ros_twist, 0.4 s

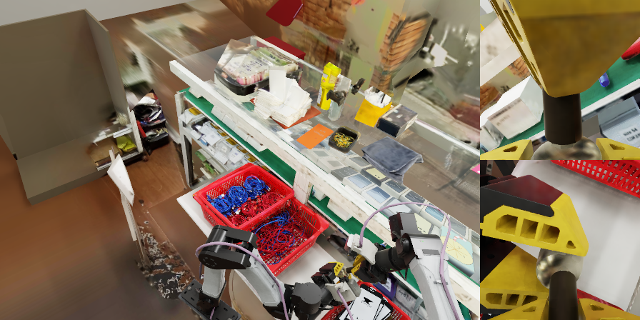R 258 -37 266, -9 55 -83, 98 21 4, 15. L 253 -9 226, 98 -18 3, -13 -80 -58, 33. Camera -323 -65 1126, 58 44 -68, 60 -80 0

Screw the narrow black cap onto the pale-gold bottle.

right_twist: {linear: {x: 0.000, y: 0.000, z: -0.001}, angular: {x: 0.07, y: -0.33, z: 0.53}}
right_gripper: {position: 0.000}
left_twist: {linear: {x: 0.000, y: 0.000, z: 0.001}, angular: {x: -0.01, y: 0.07, z: -0.08}}
left_gripper: {position: 0.000}
